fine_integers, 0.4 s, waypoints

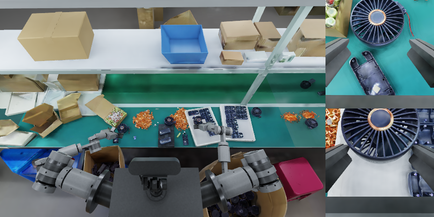R 559 -334 73, 56 14 -82, 24 -97 0, 73. L 499 351 59, 51 -25 -82, -45 -89 0, 73. Camera -162 -30 1439, 54 1 -84, 0 -100 -1
55888,-33411,7317,-29046,-3594,-9176,7328,49894,35130,5865,27976,-6630,8801,7344

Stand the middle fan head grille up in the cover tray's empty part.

55754,-33437,6777,-29031,-3581,-9150,6755,49887,35120,5861,27962,-6656,8815,7420
